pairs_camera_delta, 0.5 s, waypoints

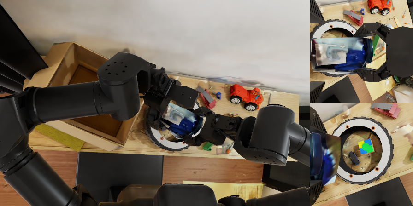R 126 78 804, -41 -3 91, -46 87 -18, 84. L 52 26 745, 27 33 91, -46 87 -18, 108. Camera 1019, 28 -7 -96

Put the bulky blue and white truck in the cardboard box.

R: position x=-2 y=-1 z=-1 rotation rx=+0.0 ry=-0.2 rz=+0.3 grip=-41 | L: position x=+14 y=+19 z=+52 rotation rx=+0.5 ry=-0.5 rz=+0.2
